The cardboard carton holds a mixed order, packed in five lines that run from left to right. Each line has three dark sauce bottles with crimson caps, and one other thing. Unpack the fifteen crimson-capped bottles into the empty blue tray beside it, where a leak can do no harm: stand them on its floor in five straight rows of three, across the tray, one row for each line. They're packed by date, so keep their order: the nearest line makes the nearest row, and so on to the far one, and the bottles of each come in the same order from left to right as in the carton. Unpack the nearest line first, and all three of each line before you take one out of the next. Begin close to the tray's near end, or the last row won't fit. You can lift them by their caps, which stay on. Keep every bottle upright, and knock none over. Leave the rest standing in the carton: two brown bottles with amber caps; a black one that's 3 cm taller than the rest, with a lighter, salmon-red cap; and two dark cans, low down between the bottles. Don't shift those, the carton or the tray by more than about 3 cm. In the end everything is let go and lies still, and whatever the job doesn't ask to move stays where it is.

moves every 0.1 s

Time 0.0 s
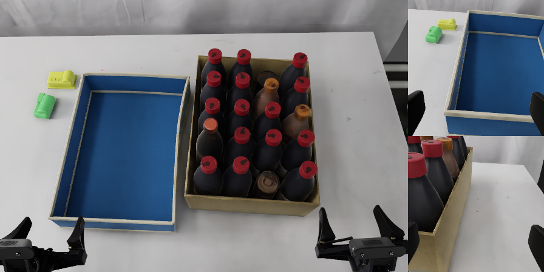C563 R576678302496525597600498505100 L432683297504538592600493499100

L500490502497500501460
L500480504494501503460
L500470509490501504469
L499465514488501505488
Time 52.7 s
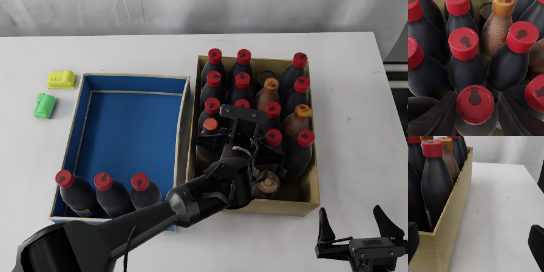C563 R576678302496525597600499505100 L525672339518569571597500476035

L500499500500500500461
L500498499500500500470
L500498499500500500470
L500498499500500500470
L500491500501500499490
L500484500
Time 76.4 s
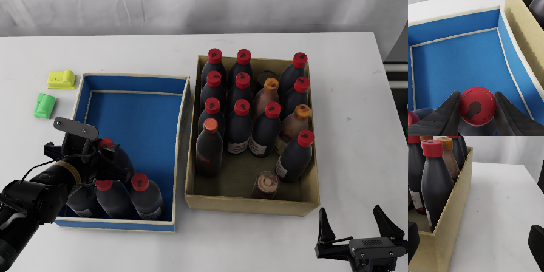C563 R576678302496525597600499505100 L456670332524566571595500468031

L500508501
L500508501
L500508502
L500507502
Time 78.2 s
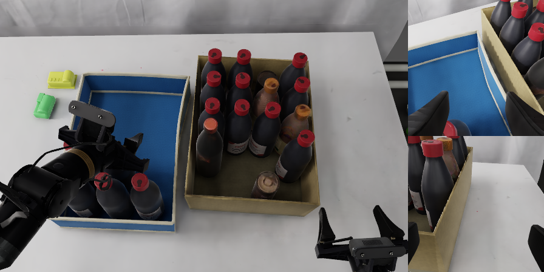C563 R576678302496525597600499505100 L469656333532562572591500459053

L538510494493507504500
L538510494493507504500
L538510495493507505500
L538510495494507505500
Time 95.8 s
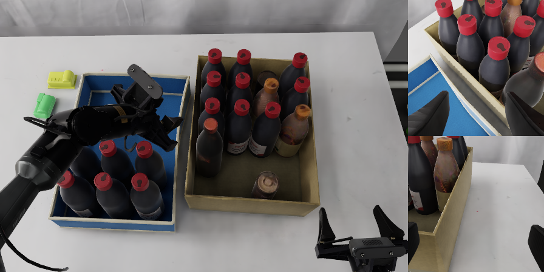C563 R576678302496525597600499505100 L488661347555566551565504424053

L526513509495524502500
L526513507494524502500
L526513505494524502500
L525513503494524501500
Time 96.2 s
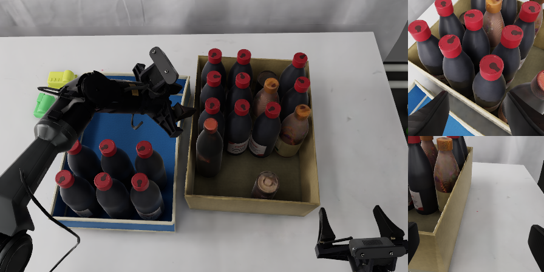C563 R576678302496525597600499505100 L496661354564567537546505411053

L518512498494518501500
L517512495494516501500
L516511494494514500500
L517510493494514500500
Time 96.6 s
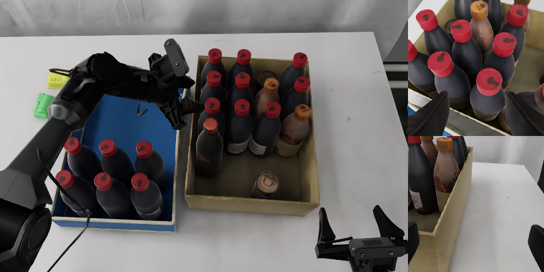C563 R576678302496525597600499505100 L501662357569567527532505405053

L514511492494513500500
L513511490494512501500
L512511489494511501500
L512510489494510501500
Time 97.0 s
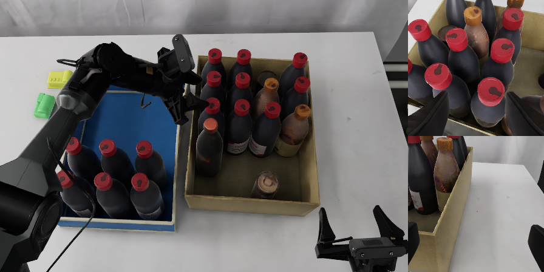C563 R576678302496525597600499505100 L504662358571567521524505403053

L512510489494511501500
L512511489494510500500
L509511488494508501500
L506511487494506501500
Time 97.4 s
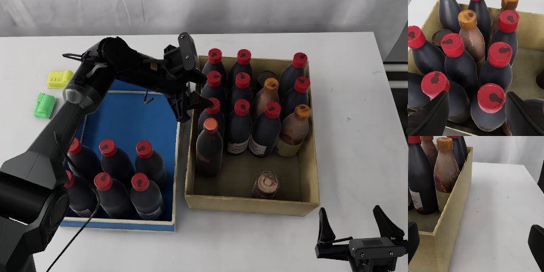C563 R576678302496525597600499505100 L506662359572567517518505402053

L505510487494505501500
L504510487494504501500
L504510488494504501500
L504510488494504501500
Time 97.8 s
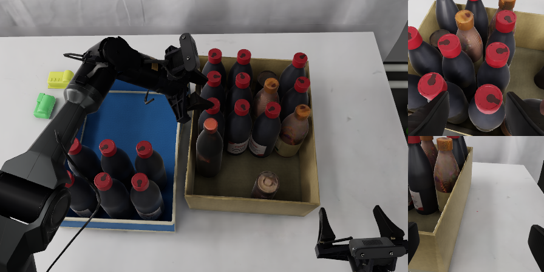C563 R576678302496525597600499505100 L507663358572568515517504401053

L503509490495503500500
L502506494497502500500
L501503496
L500502498
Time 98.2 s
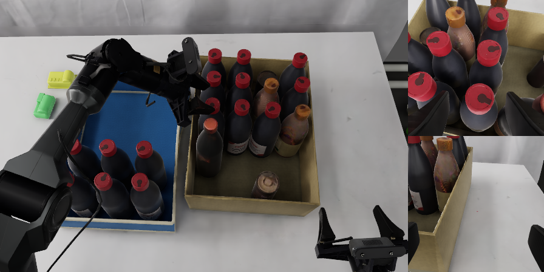C563 R576678302496525597600499505100 L507664356572568511515501401053

L500502499
hold
hold
hold
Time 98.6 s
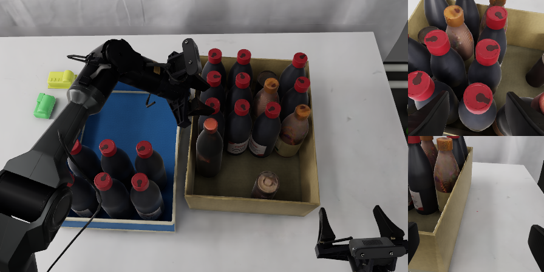C563 R576678302496525597600499505100 L507664356572568511514500401053

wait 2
L503505501
L505510501
L506512501
L505508502
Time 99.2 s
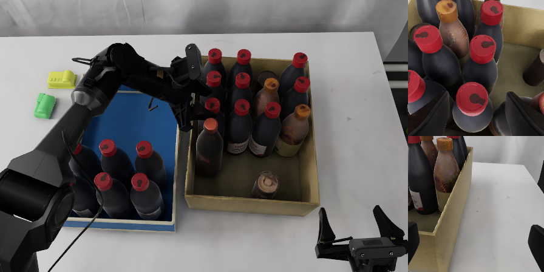C563 R576678302496525597600499505100 L509668354572569508513498401053

L504505504
L504504505
L504506505
L504507505
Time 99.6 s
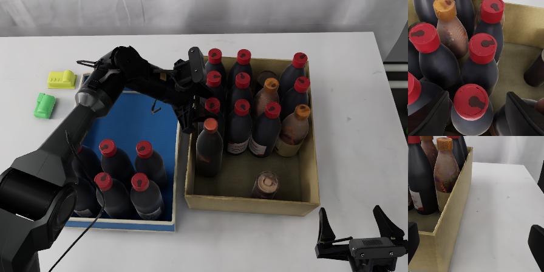C563 R576678302496525597600499505100 L510670354572569508513499401053

L504507505
L503504505
L502502505
L501500504
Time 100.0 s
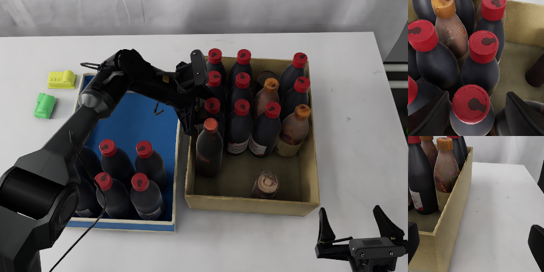C563 R576678302496525597600499505100 L511672355572569508513499401053

L501499504
L501499504
L501498504
L500498503
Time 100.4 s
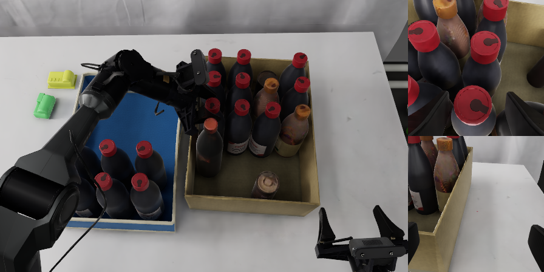C563 R576678302496525597600499505100 L511672355572569509513499401053

L500499502
hold
hold
hold
hold
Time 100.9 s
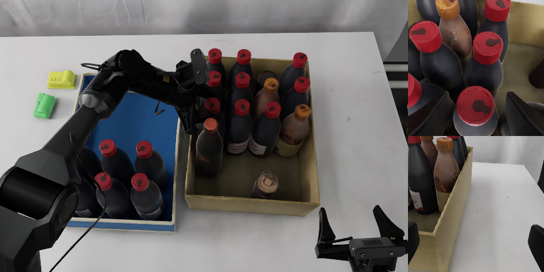C563 R576678302496525597600499505100 L511672356572568510514500401053

L500499500500501500460
L500499500500501500460
L500499500500500500462
L500499500500500500470
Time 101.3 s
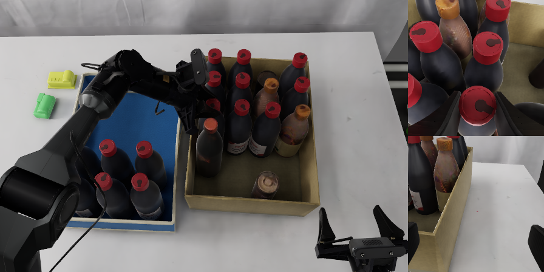C563 R576678302496525597600499505100 L511672356572568510514500401030

L500499500500500500470
L500499500500501500470
L500493500
L500485500501500499490
L500479500
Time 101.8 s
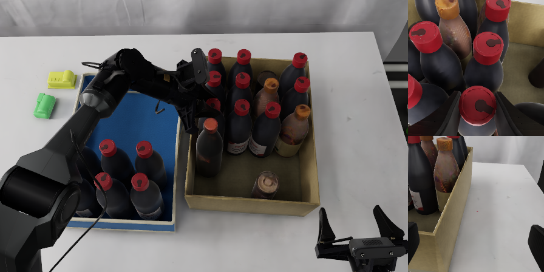C563 R576678302496525597600499505100 L511672356572569509513500401030

L501472499501497499490
L501473499502498498490
L502476499502498497490
L502478500503499497490
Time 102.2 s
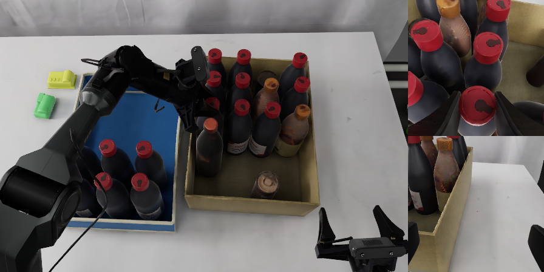C563 R576678302496525597600499505100 L510671356571570509514498401030

L502478500503499497490
L502478499503499497490
L502479499503499497490
L502481499503500497490
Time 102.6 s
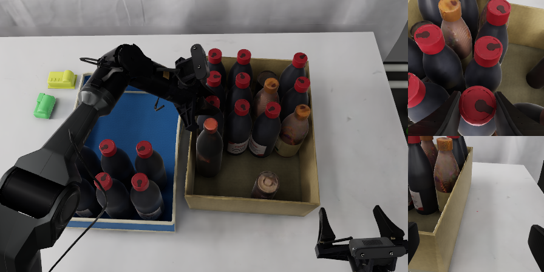C563 R576678302496525597600499505100 L511668356571570510515498401030

L501484500503500498490
L501490500
L501496499
hold
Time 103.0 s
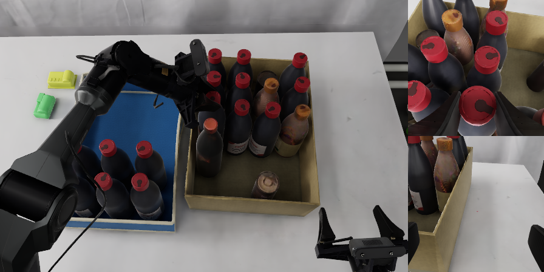C563 R576678302496525597600499505100 L511665356572568511515501401030

hold
hold
L500488500499496500490
L500476500499491500490
L499458500500485499490
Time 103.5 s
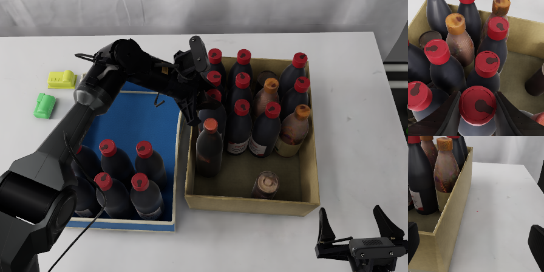C563 R576678302496525597600499505100 L511661355572568514521498402030

L498447501501480499490
L497442503502477498490
L497442504502475497490
L492451505502476497490
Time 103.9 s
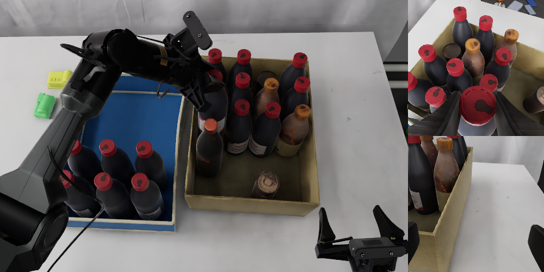C563 R576678302496525597600499505100 L510643355567568530542499409030

L487459507502477497490
L475470509502478499490
L466478511502479500490
L459487510502480501490
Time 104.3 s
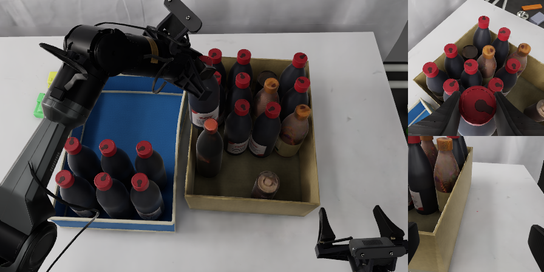C563 R576678302496525597600499505100 L504633354560568543560497420030

L455494510501481502490
L452502512502481502490
L452506513504481502490
L453511513505481501490
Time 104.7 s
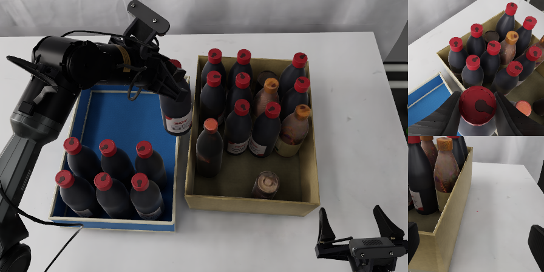C563 R576678302496525597600499505100 L490635352549571550574496433030

L455513512505482500490
L456514512506483500490
L457515512506483501490
L457515511506483501490
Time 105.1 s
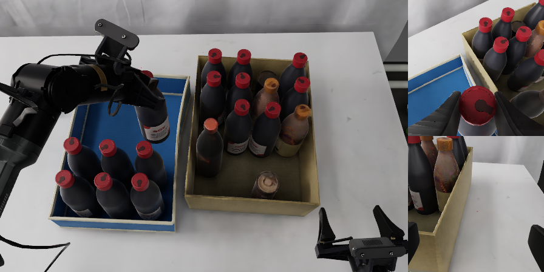C563 R576678302496525597600499505100 L477642351540571558584496446030

L456515511506483501490
L456515511506484502490
L456515511507484502490
L456515510507485502490
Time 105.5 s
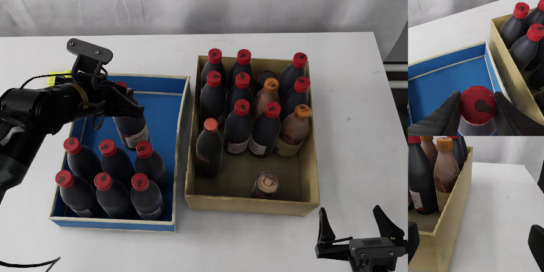C563 R576678302496525597600499505100 L464649350530571563592496461030

L455515510507485502490
L456515509506485502490
L456515509506485503490
L458517509506486503490
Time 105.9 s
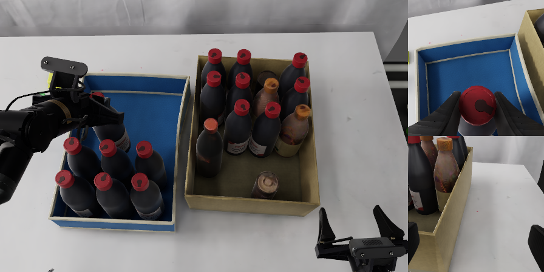C563 R576678302496525597600499505100 L451657349519571568597496477030

L460517508506487503490
L471511509506491503490
L477510509506494503490
L481510509506496503490
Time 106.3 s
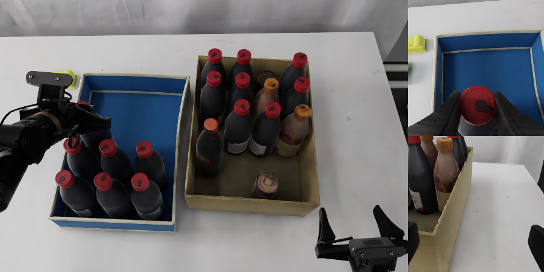C563 R576678302496525597600499505100 L443663348512571569599496487030

L482512508506496504490
L486509508505497504490
L490508508505499504490
L492508508504500504490
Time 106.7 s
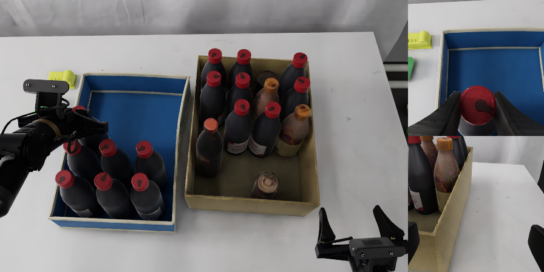C563 R576678302496525597600499505100 L441667348510570571599496490030

L493508508504500504490
L494508508504500504490
L495509509504500504490
L495510509503501504490
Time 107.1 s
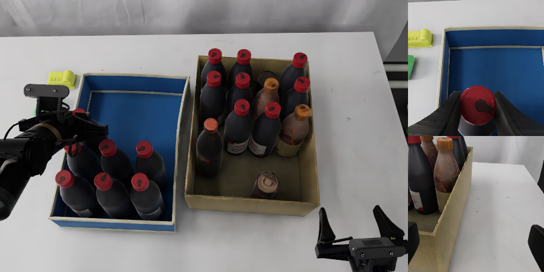C563 R576678302496525597600499505100 L440669348509570571600496491030

L496510509503501504490
L496507509503501504490
L496505509503501504490
L496503509503501504490
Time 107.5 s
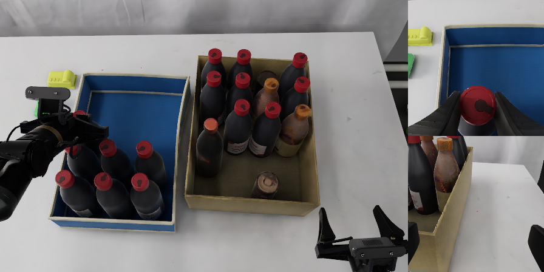C563 R576678302496525597600499505100 L440671348509570571600496491031

L496502509503501504490
L496502508503501504490
L496502509503501504490
L497501507503501503490
L498500505502501502490
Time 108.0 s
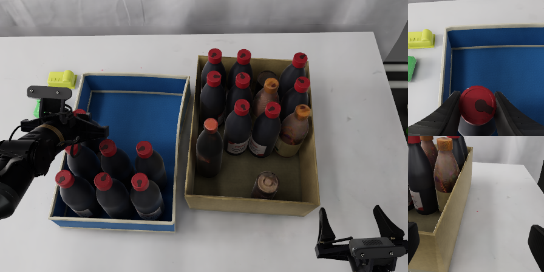C563 R576678302496525597600499505100 L439672350508569572600499491031

L499499503
hold
hold
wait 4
L500498500501500500524
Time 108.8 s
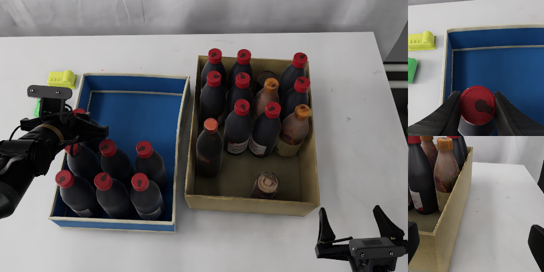C563 R576678302496525597600499505100 L439672350507568573599500490032

L500498500501500500524
L502489497500500500520
L503488489496501500500
L515488486494503500500
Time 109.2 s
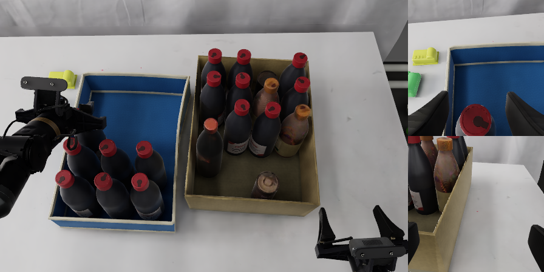C563 R576678302496525597600499505100 L439663352508563577599500490054

L526491486492505501500
L536499488491507501500
L540506490491507502500
L541512491491507502500
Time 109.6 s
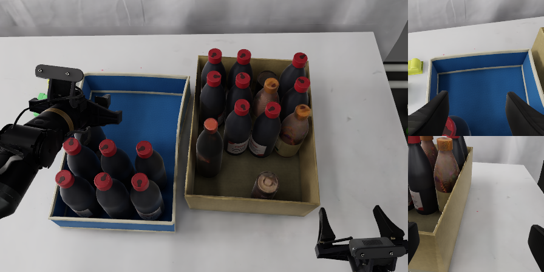C563 R576678302496525597600499505100 L451656352514562577598499482054

L541517493490507503500
L540520494490506503500
L540521495490506504500
L540521495491506504500
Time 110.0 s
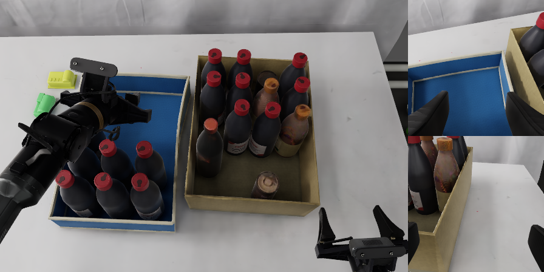C563 R576678302496525597600499505100 L466655353521563574597498474054

L540520495491506504500
L539520495491506505500
L538520495491506505500
L538521495492506505500
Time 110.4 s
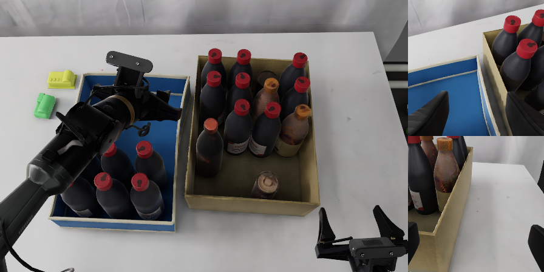C563 R576678302496525597600499505100 L481654354527565571594498466054

L538521495492505505500
L538521494492505506500
L537521494492505506500
L537522494492506506500
